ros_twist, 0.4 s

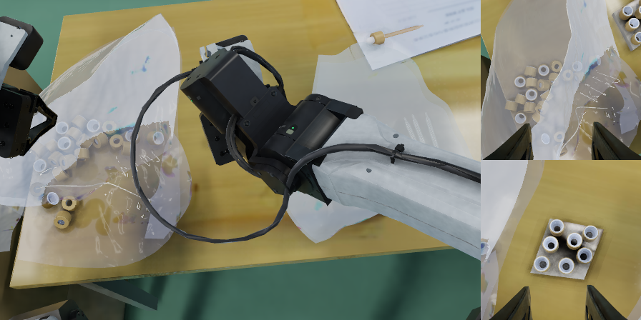R 299 47 130, 59 27 -76, 39 -92 -2, 39. L 258 278 210, 45 -18 -87, -35 -93 1, 43. Camera 0 1 700, 38 6 -92, 3 -100 -5

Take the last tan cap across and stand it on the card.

right_twist: {linear: {x: -0.053, y: -0.130, z: 0.119}, angular: {x: 0.00, y: 0.00, z: 0.00}}
right_gripper: {position: 0.050}
left_twist: {linear: {x: 0.000, y: 0.000, z: 0.000}, angular: {x: 0.00, y: 0.00, z: 0.00}}
left_gripper: {position: 0.042}
